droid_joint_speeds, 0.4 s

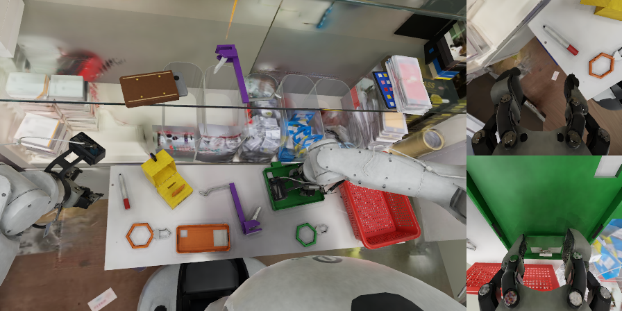R joints -7 -49 -25 -95 -40 -30 61, 355 -231 18, 2 -15 -99, 98 17 -1, 58. L joints 108 -31 -101 -112 34 -25 -62, 324 384 126, 29 -23 -93, -62 -79 0, 62. Camera 139 197 855, 34 -23 -91, -7 -97 22

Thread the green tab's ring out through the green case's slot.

[0.02, 0.10, -0.02, 0.01, -0.08, -0.08, -0.09, 0.54, 0.00, 0.00, 0.00, 0.00, 0.00, 0.00, 0.00, 0.48]
